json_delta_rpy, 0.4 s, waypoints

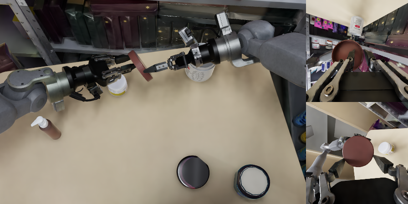R 471 151 188, -35 92 -18, 49 1 -87, 87. L 504 189 175, 54 -81 -22, 79 58 -20, 29. Camera 97 78 928, 36 5 -93, 14 -99 0

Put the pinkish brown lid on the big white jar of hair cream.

{"right": {"position": {"x": -1.1, "y": -1.2, "z": -3.4}, "rotation": {"roll": -0.5, "pitch": 0.1, "yaw": 0.2}, "grip": 0.80}, "left": {"position": {"x": 2.9, "y": 3.6, "z": -0.8}, "rotation": {"roll": 0.5, "pitch": 0.0, "yaw": 0.5}, "grip": 0.34}}
